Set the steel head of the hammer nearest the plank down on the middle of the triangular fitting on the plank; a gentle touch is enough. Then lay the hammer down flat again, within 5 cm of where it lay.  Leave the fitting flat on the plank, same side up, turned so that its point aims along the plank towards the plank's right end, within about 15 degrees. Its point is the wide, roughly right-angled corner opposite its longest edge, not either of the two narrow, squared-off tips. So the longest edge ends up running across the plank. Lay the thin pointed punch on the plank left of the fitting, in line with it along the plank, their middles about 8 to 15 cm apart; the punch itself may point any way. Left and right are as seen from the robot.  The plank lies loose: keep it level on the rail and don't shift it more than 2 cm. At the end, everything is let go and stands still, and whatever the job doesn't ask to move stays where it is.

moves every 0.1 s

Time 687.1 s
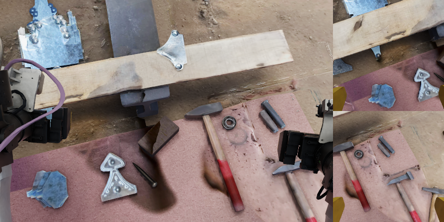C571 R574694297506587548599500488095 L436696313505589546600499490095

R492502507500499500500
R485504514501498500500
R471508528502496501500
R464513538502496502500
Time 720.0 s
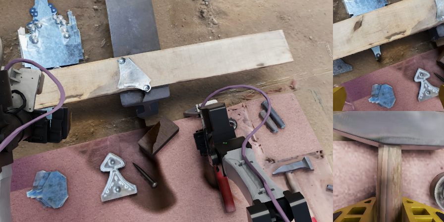C571 R530766320493591540597497524023 L436696313505589546600499490095

R497508497499498503490
R497508497499498503490
R497508497499498503490
R497508497499498503490
R497508497499498503490
R497508497499498503490
R497507497499498502490
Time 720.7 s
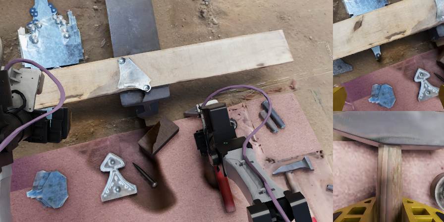C571 R530766320492591540597498524023 L436696313505589546600499490095

R497507497
R497507497500498501526
R497507497500498501526
R497508497499498502522
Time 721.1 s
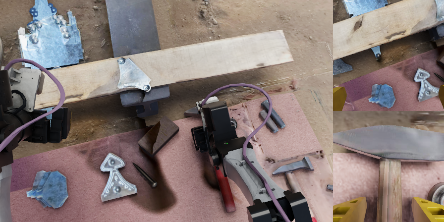C571 R529765323490588546597498525047 L436696313505589546600499490095

R500512487494498500500
R502516481491498499500
R503517479490499498500
R505507480490499497500 L505502504499507504500
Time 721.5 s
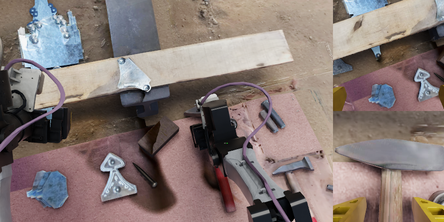C571 R529764325489587548597498525047 L436696313505589546599499490095

R506496480490500496500 L509505509499514508500
R506475480490500496500 L517509517498527515500
R505454482491500496500 L522511524498536520500
R511434480493502497500 L526513531498546525500
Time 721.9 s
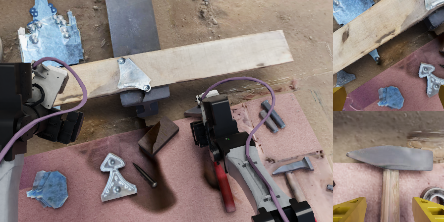C571 R529754326489587548597498525047 L443700316506591540592510463095

R519428474492503497500 L528512536499553528500
R535436461489507496500 L529511537499557529500
R547446452487510496500 L530511537499560530500
R556456445486512496500 L530512537499561529500
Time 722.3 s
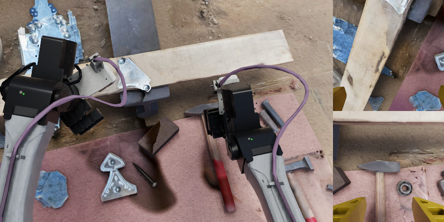C571 R537728324492584553598498517047 L455705327504594534552528419095

R559460442486512497500 L530513536498562528500
R559460443488512498500 L530514535497563526500
R556460444489511499500 L531515534495564526500
R551459444489510501500 L531518531493565525500
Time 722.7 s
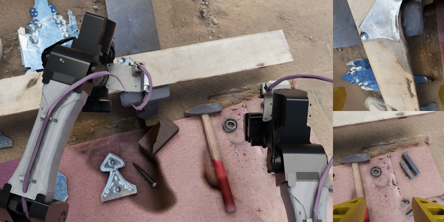C571 R558710314503584555600496499047 L467710339501595532487532406095

R548460444490509502500 L531522529491566525500
R538468448490507503500 L525528522488557522500
R528476452489504504500 L519532515487548519500
R512489460488500505500 L508530504487532514500
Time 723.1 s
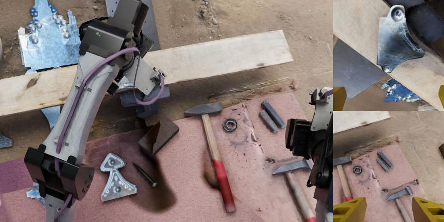C571 R574694305512582557599495486047 L478718350499596526435519426095

R503498467488499506500 L500525497488519510500
R494509474488497506500 L496514493491510506500
R491515478488497506500 L497507492494505504500
R490515481489497505500 L497504493495503503500
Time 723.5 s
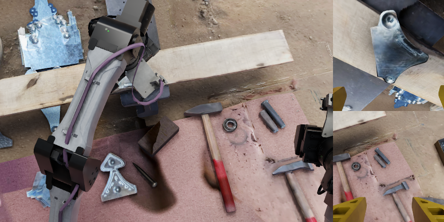C571 R576691301511583555599496486047 L478722350497597522426512433095

R491514483490498505500 L497504493496502502500
R492513484490498505500 L497504494496501502500
R492513484490498505500 L497505494496501502500
R492513484490499505500 L498505494496501502500
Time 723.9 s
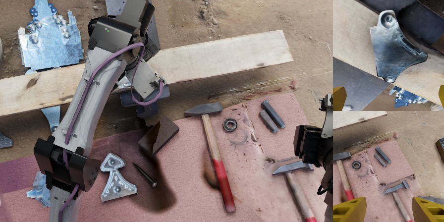C571 R575692301510583555599496487047 L478722350497597522426512434095

R492512484491499505500 L498505494496501502500
R492511485491499505500 L497505494496500502500
R492511485491499505500 L497505494496500502500
R492511485491499505500 L497505494496500502500
R492511485491499505500 L498505494496500502500
R492511485491499505500 L497505494496500502500
R493510486492499504500 L498505494496500501500
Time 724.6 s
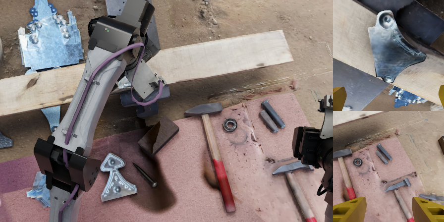C571 R575693300508585552599498488047 L478722350496598522426512434095

R495508488493499503500 L498505495496500501500
R497506490495500502500 L498505495496500501500
R498504492496500501500 L499505495496501501500
R498504493497500501500 L499505496497500501500
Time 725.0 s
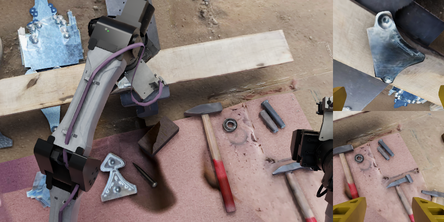C571 R574694299507586550599499488047 L478722349496598521426511434095

R498504494497500501500 L499505496497500501500
R498504494 L499505496497500501500
R498504494 L499505496497500501500
R498504494 L499505496497500501500
R498503494 L499505496497500501500
R498503494 L499505496497500501500
R498503495 L499504497497500501500
R499503495 L499504498
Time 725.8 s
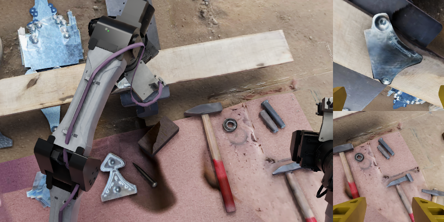C571 R574694298507587549599499488047 L478722349495598519426509434095

R499502495 L500503499
R499503496
R499502496 L500498500
R499502496 L500504500499500500500
R499502496 L500511499496500500500
R499502496 L500519499494500501500
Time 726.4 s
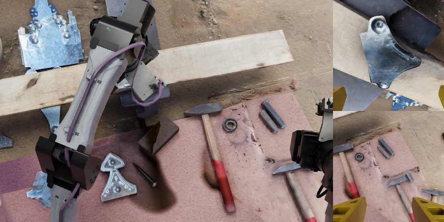C571 R574694298507587549599499488047 L477724348494598517425507434095

R499502496 L501526498492500502500
R499502496 L501527498492500502500
R499502497 L500524498493500501500
R499501498 L500515498495500500500
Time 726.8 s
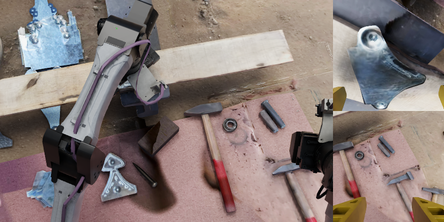C571 R573694297506587548599500488047 L477732348491599510425500433095

L501512498496500500500
L501512499497500500500
L501513499497500500500
L501511500497500500500
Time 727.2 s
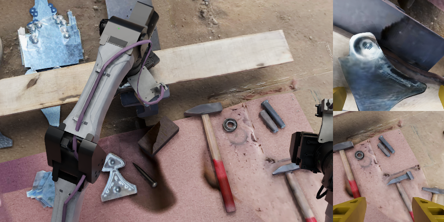C571 R573694297506588548599500488047 L477734348490599508425498433095

L502511501
L502514501497500500500
L502517501496500500500
L502519502495500500500
L502519502495500500500
L502519501496500500500
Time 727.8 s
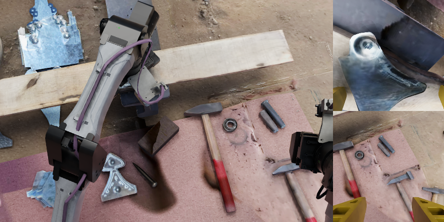C571 R573694297506588548599500488047 L477734348490599507425497434095

L502519501496500500500
L502519502496500500500
L502519501496500500500
L502519501496500500500
L502519502496500500500
L502519502496500500500
L502519502496500500500
L502519501496500500495
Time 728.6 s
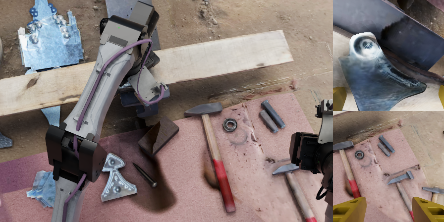C571 R573695297506588548599500488047 L477734348490599507425497434094

L502519501496500500495
L501519501496500500494
L500518500496500501494
L500518500496500501494
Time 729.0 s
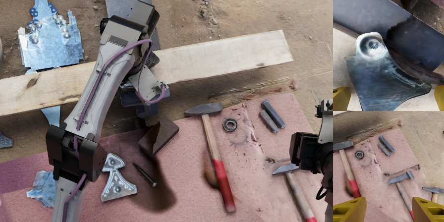C571 R573695297506588548599500488047 L478734349491599508425499434085

L499518499495500502494
L498518498495500502494
L498518497494500502494
L497518496494499502494
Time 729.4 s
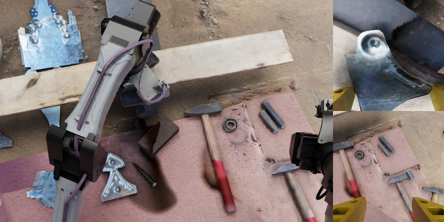C571 R573695297506588548599500488047 L479734349492599509425500434077

L496518496494499502494
L496518495494499502494
L496518495494500502494
L496518495494500502495
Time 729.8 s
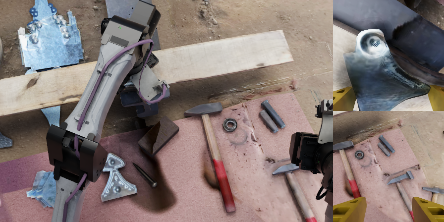C571 R573695297506588548599500488047 L479734349492599509425500434074

L496518495494499502495
L496518495494499502507
L496518495494499502500
L496518495494500502500
